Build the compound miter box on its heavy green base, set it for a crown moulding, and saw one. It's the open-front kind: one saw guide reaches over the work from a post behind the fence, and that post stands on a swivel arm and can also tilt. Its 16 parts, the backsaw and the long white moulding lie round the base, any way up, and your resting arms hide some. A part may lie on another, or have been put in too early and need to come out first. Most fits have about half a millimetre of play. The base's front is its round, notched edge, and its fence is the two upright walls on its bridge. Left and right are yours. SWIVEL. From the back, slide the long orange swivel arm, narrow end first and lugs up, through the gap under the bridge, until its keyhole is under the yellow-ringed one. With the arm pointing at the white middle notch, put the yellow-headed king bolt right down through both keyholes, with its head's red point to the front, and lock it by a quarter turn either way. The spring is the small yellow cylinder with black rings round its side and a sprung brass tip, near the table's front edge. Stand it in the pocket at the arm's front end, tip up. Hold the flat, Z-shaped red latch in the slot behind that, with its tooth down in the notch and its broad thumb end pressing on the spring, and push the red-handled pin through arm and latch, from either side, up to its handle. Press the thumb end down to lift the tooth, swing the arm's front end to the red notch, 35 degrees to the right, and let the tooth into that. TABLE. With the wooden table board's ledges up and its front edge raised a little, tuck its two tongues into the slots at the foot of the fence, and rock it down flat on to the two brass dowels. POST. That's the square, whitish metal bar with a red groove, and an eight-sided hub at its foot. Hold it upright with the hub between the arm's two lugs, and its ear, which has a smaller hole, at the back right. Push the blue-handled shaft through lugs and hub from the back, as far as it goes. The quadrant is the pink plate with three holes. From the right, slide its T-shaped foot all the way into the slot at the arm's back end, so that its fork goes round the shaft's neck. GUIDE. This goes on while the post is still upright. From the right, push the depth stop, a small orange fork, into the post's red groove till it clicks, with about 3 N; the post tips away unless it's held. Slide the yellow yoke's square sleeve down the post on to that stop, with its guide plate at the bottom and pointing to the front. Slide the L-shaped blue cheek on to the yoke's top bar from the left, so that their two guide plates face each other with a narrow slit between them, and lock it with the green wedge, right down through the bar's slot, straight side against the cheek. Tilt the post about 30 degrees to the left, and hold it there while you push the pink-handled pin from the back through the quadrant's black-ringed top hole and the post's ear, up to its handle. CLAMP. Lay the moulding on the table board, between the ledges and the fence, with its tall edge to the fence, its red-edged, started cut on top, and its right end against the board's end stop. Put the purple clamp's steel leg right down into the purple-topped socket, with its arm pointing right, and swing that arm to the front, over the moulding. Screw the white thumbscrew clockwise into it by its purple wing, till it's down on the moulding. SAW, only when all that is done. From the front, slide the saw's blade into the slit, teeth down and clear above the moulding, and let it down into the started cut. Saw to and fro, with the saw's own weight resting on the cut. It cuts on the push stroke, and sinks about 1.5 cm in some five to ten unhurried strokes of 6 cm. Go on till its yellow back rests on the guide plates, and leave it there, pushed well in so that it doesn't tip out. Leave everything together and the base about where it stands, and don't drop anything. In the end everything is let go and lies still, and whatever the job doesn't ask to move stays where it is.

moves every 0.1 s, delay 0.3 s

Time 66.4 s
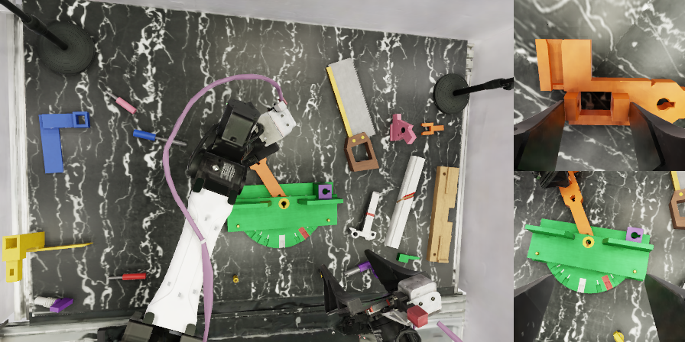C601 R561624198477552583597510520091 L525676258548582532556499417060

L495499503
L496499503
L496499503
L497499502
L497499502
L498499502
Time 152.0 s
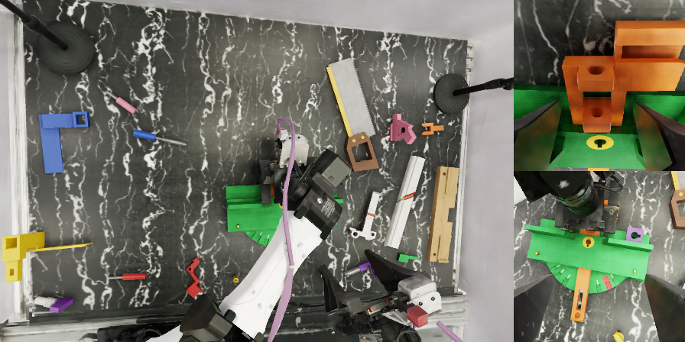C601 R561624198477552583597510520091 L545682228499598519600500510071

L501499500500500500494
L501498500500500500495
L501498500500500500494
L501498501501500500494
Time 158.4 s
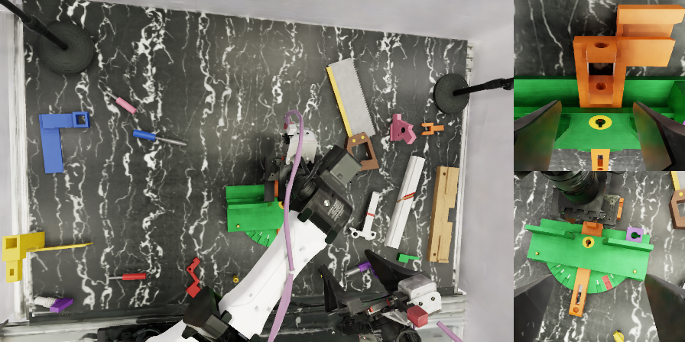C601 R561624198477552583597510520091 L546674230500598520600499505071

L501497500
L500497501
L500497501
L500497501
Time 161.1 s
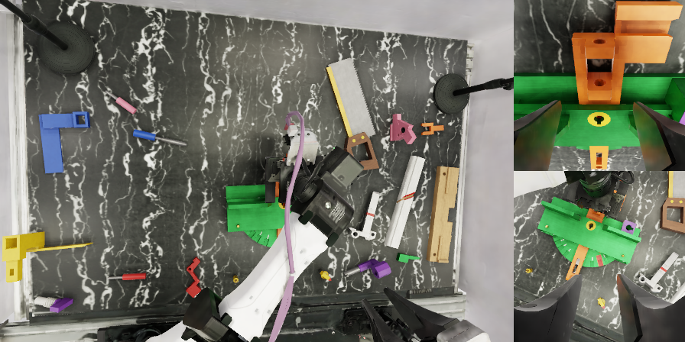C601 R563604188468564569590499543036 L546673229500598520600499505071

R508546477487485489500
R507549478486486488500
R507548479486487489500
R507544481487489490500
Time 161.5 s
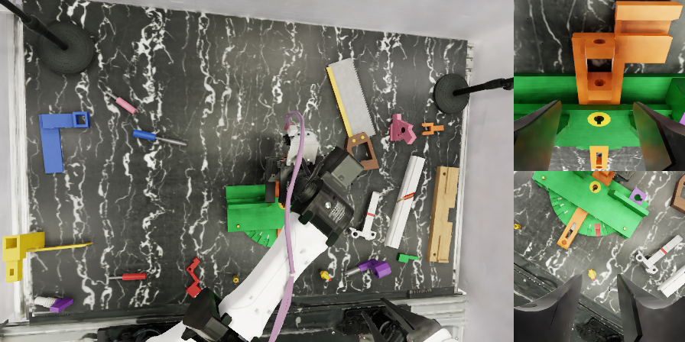C601 R567614180466575557583496556036 L546673229500598520600499505071

R508544482486490489500
R508544483486491489500
R507543484486491489500
R507548484485492489500
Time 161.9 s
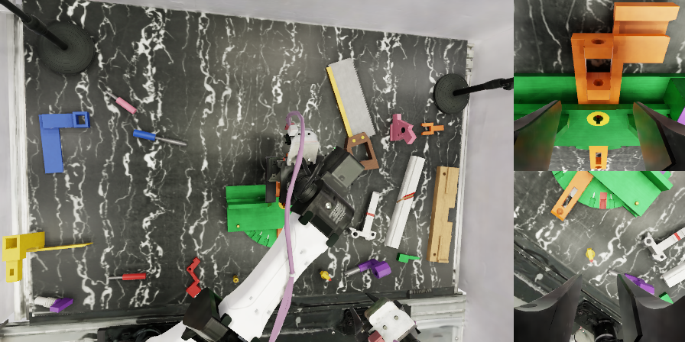C601 R569628175469585543576495564036 L546673230500598520600498505071

R507549485485493489500
R507549486485494490500
R504536490489495493500
R502532493491496496500
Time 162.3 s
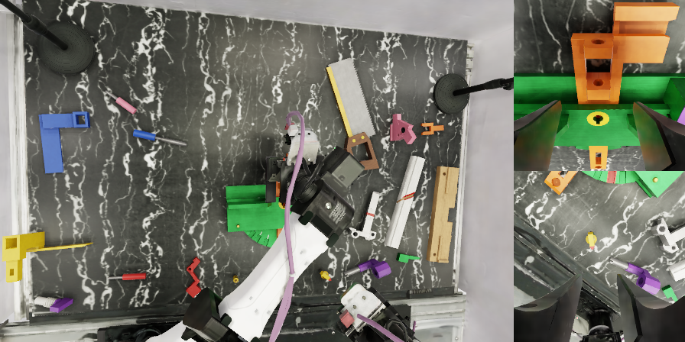C601 R571640171477593530571495570036 L546673230500598520600498505071

R500528495493497497500
R501530495494498497500
R501529494494498497500
R501523495495498498500
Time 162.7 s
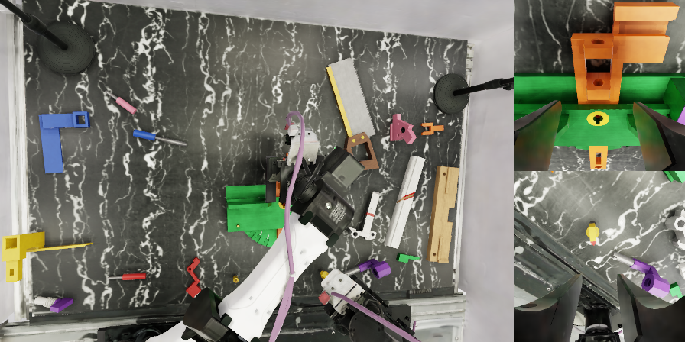C601 R573650169483596521569496572036 L546673230500598520600498505071

R500518496495498499500
R500515496496498500500
R501516496496499499500
R502516495496499499500
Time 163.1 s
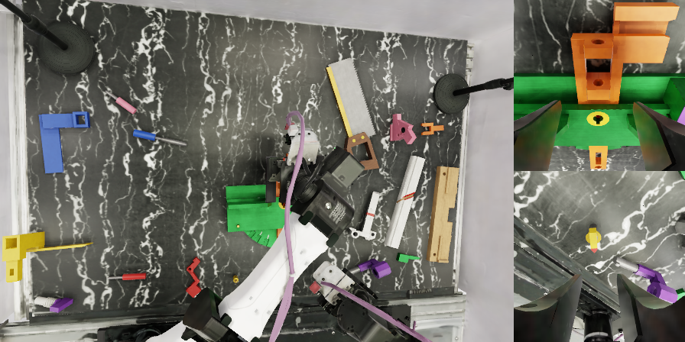C601 R573656169485597518568497573036 L546673230500598520600498505071

R502515495496499499500
R502515495496499499500
R503513495496499499500
R503510495496499499500
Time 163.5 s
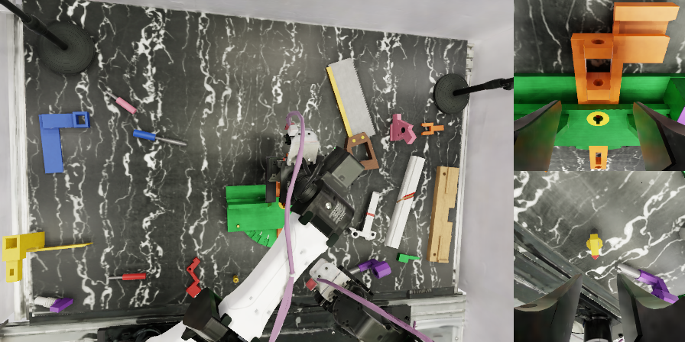C601 R572659169485597518568497573036 L546673230500598520600498505071

R503508495496499499500
R503507495496499499500
R503506495496499499500
R504506495496499499500
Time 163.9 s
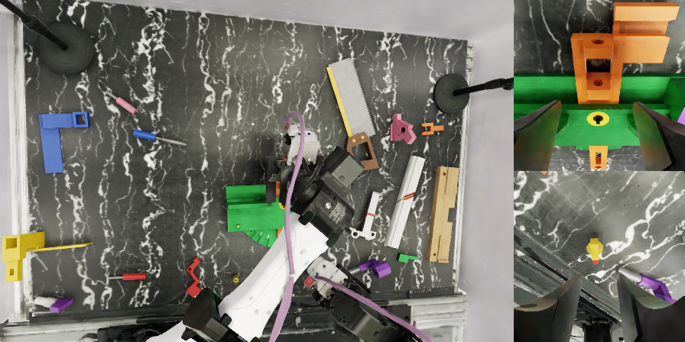C601 R572661169485597518568497573036 L546673230500598520600498505071

R504506495496499499500
R503504496
R501501497
hold
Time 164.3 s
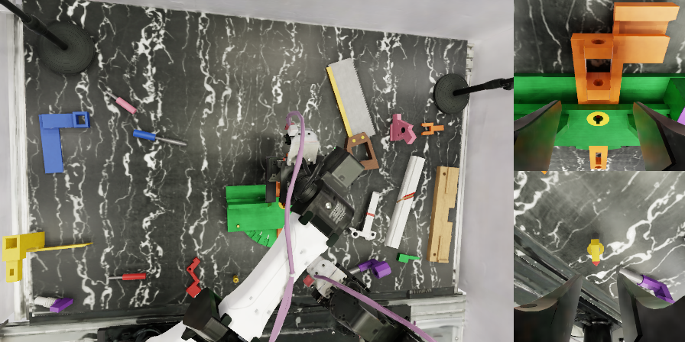C601 R573662169485598516567499574036 L546673230500598520600499505071

hold
hold
R500507500
R498514500499499500500
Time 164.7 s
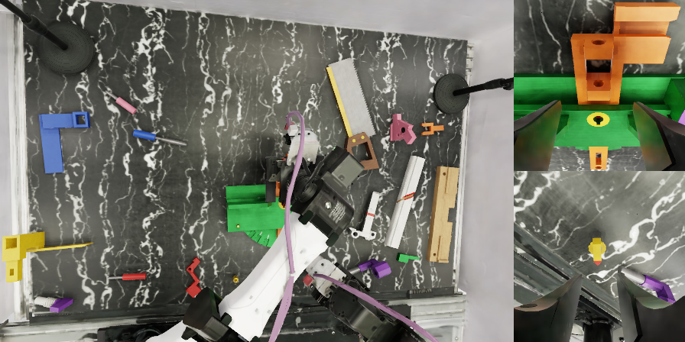C601 R573663168484598514567500574036 L546673229500598520600499505071

R498515500
R496516502
R494512504
R493511505502499502500
R494508505
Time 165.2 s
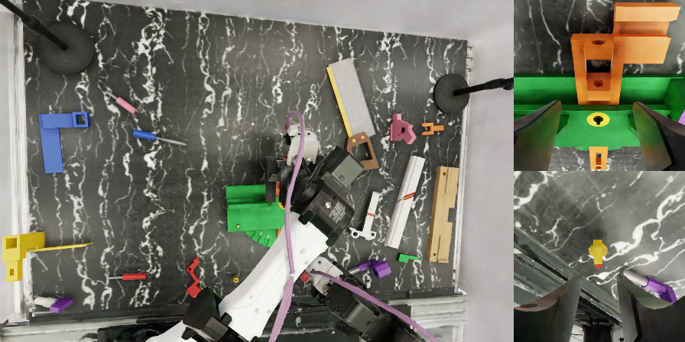C601 R574667167486598511567501575036 L546673229500598520600499505071

R494508505
R495508504
R495510504
R495510503
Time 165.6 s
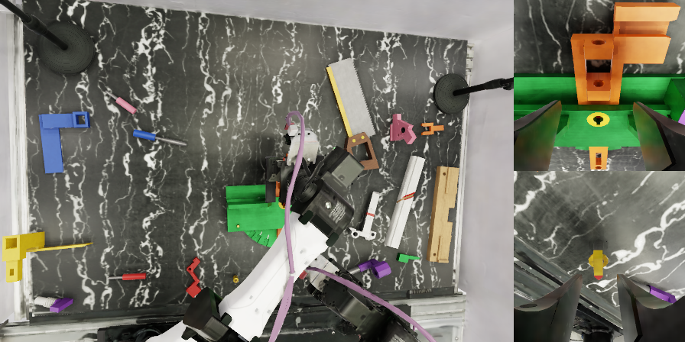C601 R573670168486598512566501575036 L546673229500598520600499505071

R495508504
R496504503
R496502503
R497501502
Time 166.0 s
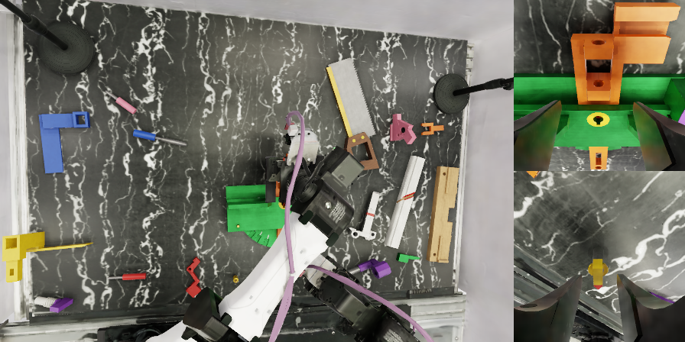C601 R573672168486598512566501575036 L546673229500598520600499505071

R497500502
R497500502
R498500502
R498500501
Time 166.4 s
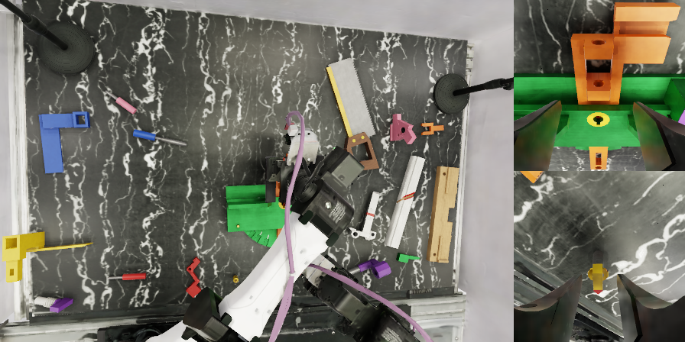C601 R572673168485598512566501575036 L546673229500598520600499505071

hold
hold
R500500500500501500464
R501500500500501500464
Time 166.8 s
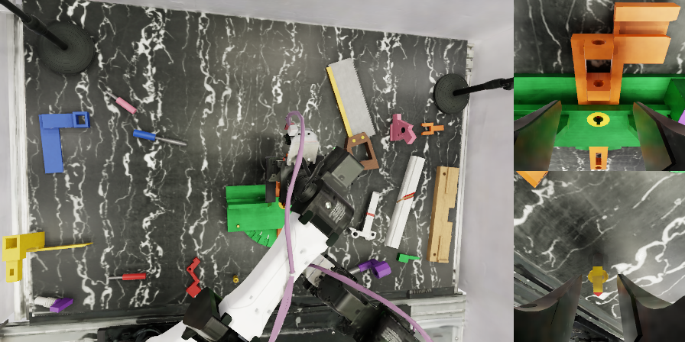C601 R572673169485598513566501575036 L546673229500598520600499505071

R501500500500501500477
R501500500501500499493
R501500500501500499493
R501500500501500500493
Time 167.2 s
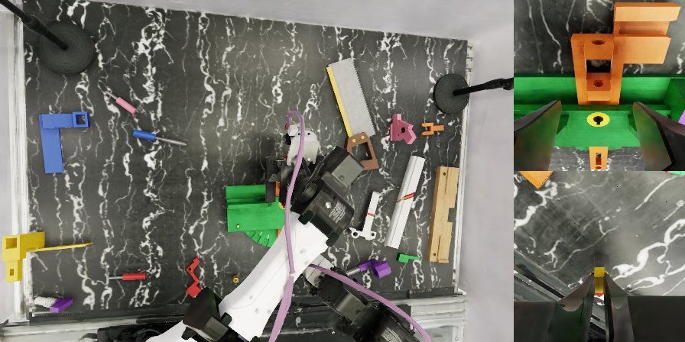C601 R571673169484598512566502575008 L546673229500598520600499505071

hold
hold
hold
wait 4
R498488504500502499493 L494490506502500498500
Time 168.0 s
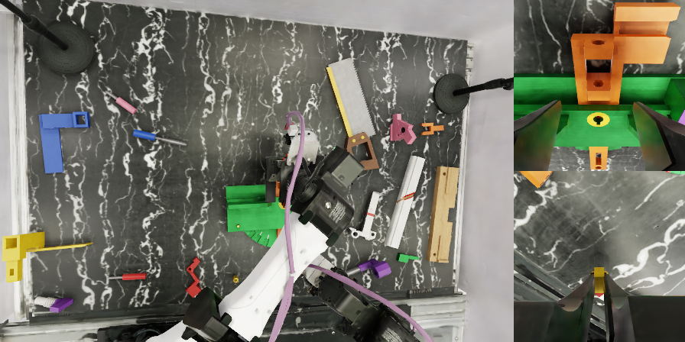C601 R571673169483598513566502575009 L546673229500598520600499505071

R494476508500504499493 L488481512504500497500
R484460521500510499493 L476467522507501495500
R472447532499515500493 L464454530510501493500
R470452536499519500493 L460445532513501492500
R476463533497520499493 L462442529514502491500
R484472526495521498493 L469447524514504492500
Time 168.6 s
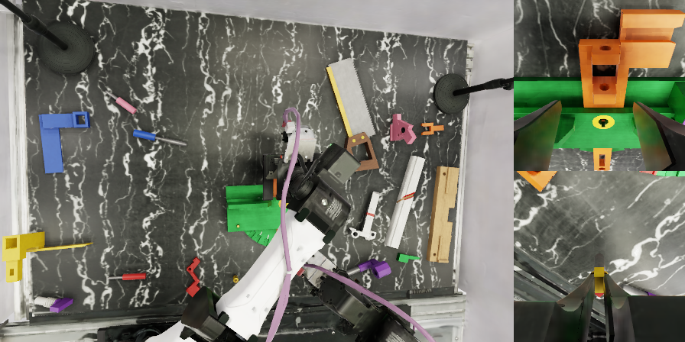C601 R567665174484597516569500572009 L542671233500598522600498505071

R485478525495521497493 L473455520513505493500
R484481528496521498493 L473461518512505494500
R483483530497521499493 L472462516512505494500
R484488530497521500493 L468459516513504494500
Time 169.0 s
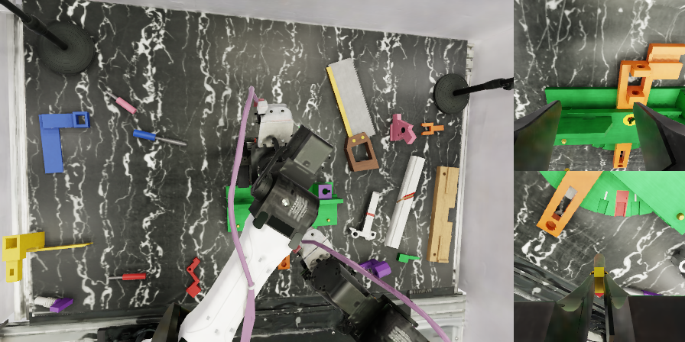C601 R559655185487598518581500558009 L529657243505594534599492507071

R485491531498521500493 L467456516514504494500
R486493531498521500493 L469454515515504495500
R486498531498521500493 L470455513515504495500
R487501532498521500493 L469457511515504496500
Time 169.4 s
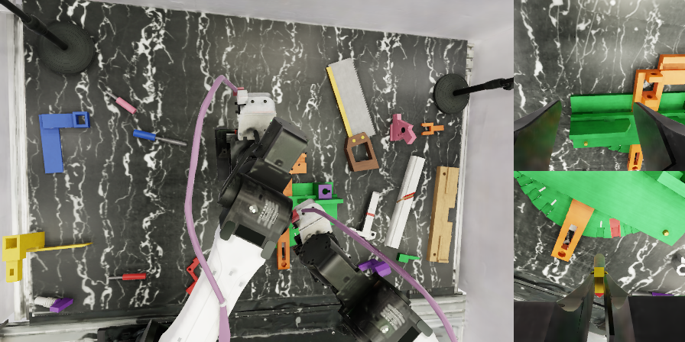C601 R553653196491598520591500542009 L518649248507591541599490505071

R488504532499521500493 L468459509515505497500
R490508529499520500493 L466458508516504498500
R492511527499519500493 L466457508517504498500
R493513525499518501493 L466457507517504499500
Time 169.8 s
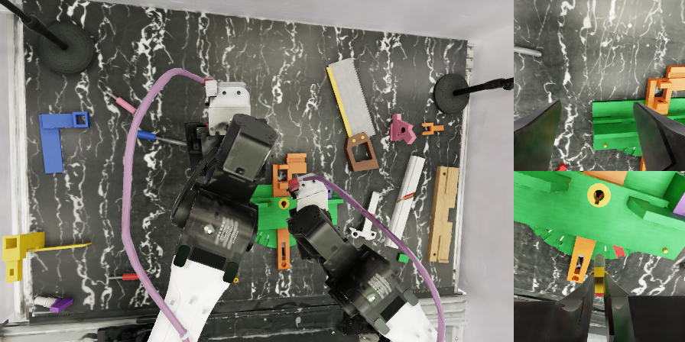C601 R548654207494598520597500525009 L508640252509586550599488504071

R495514521499515501493 L466457505518504499500
R497514516500512501493 L466458504518504500500
R497513513501509501493 L466459502517504501500
R497507510501506501493 L466457501518504502500
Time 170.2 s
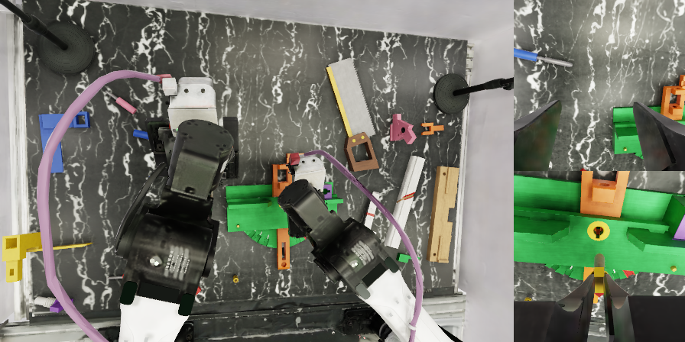C601 R546660214498598520600500509009 L495630255507580560599489503071

R497505508501504501493 L466458500518504502500
R498504506500503501493 L469462498517504503500
R499502505500503501493 L479468499514504502500
R499500505 L484470500514504502500
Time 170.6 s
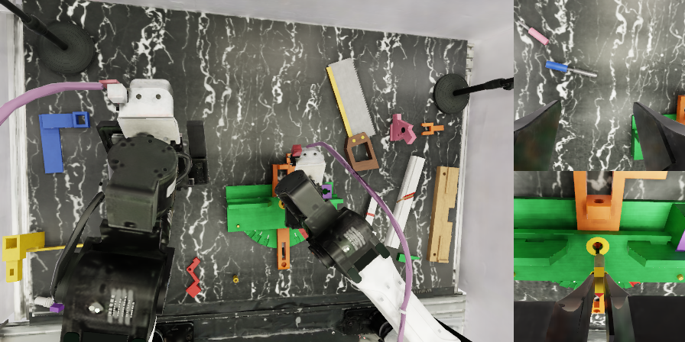C601 R545663216500598520600499504009 L483622255504573569600491503071

R499500505 L488475499512505502500
R499500505 L488478498511504501500
R498499504 L488477498511504501500
R498496502 L492477499511503500500
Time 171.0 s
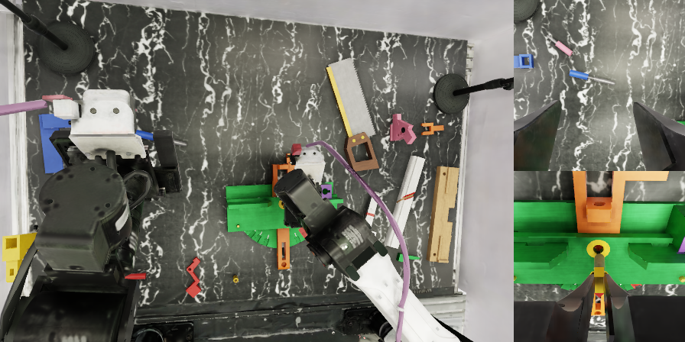C601 R545664216500598520600499502009 L475616254502567575600495502071

R498495500 L495479499510504500500
R499496499 L497480499509504500500
R499497499 L496482499509504500500
R499498499 L495482499509503500500
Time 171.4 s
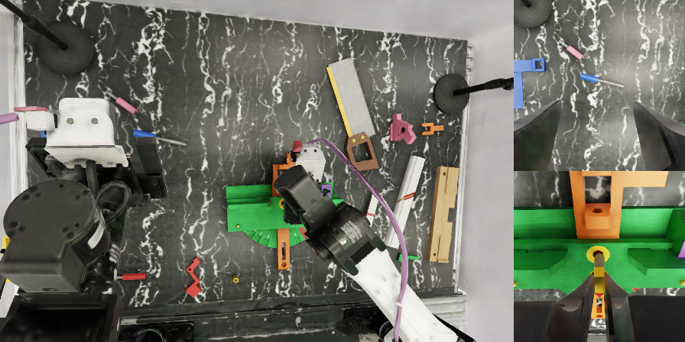C601 R545664217500598520600499501009 L471613253500563577600496503071

R499498498 L495482498509503500500
R500500498 L497481499508503500500
L500483500508503500500
L502485500507504499500
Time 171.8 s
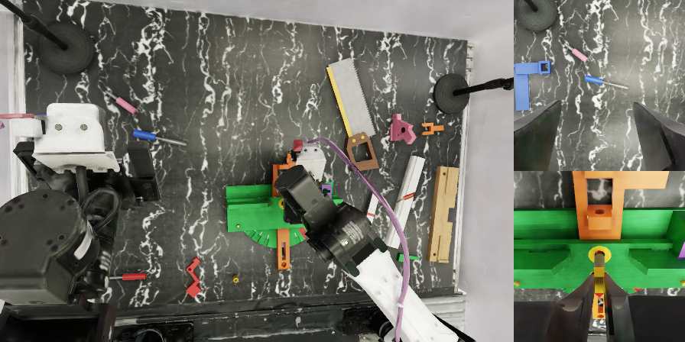C601 R545663218500598521600500501009 L468611253499562579600498503071

L503486501507503499500
L503486500507503499500
R500500498 L503486500507503499500
R500500498 L502487500506503499500
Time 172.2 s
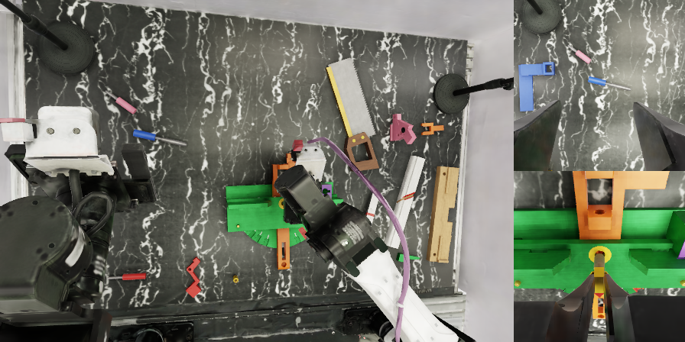C601 R545663218500598521600500501009 L467611252499561579600498502071

L502489501505502499500
L501496502
L501502502
L501505501
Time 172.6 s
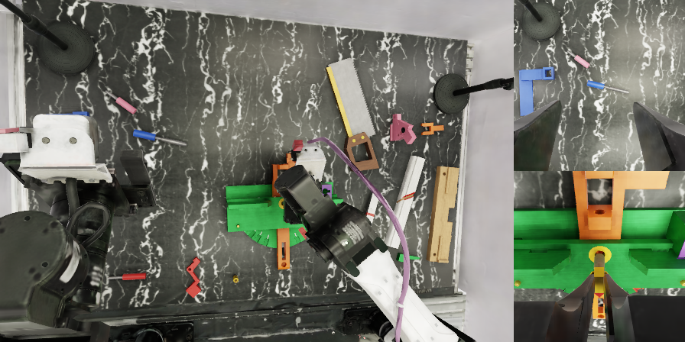C601 R545663218500598521600500501009 L468606252501556583600497500071

L500504500
L500504500
L500504500
L500504500
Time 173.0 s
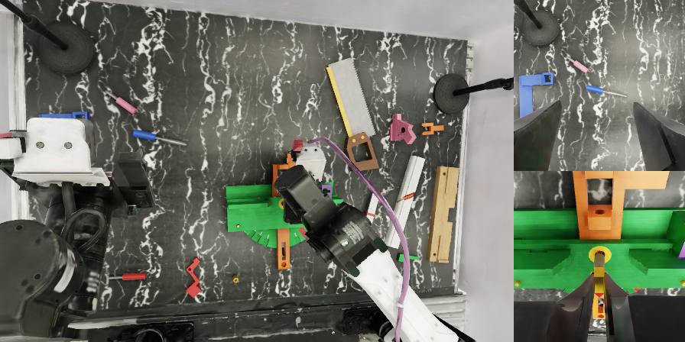C601 R545664218500598521600500501009 L468606252502555583600497499071

L500503500
L500503500
L500503500
L500503500
R501502499 L500503500
R501504498 L500503500
R500504498 L500503500
L500503500
R498498502 L500503500
R499498502 L500503500
R499498502 L500503500
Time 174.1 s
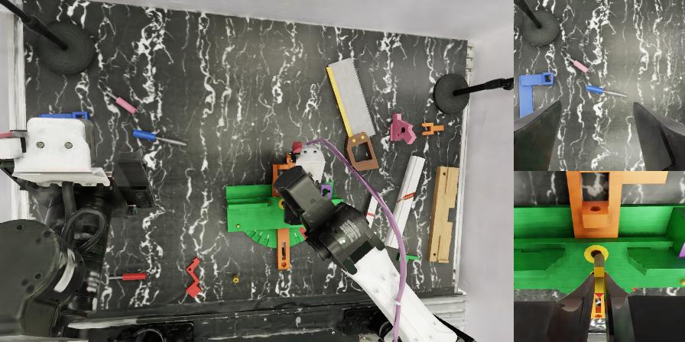C601 R546665216501598519600499501009 L468606252502555583600497499071

R498498502 L500503500
R498498502 L500502500
R498498502
R499498502
R499498502
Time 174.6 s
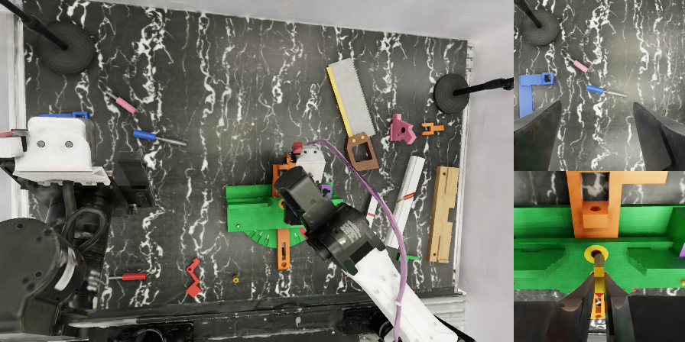C601 R546665216501598519600499501009 L468606253502555583600497499071

R499498502
R499498501
hold
hold
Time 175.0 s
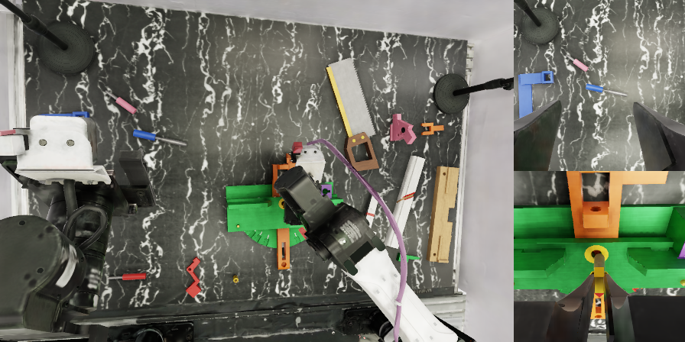C601 R546665217500598520600499501009 L468607253502556583600497499071

hold
hold
hold
hold
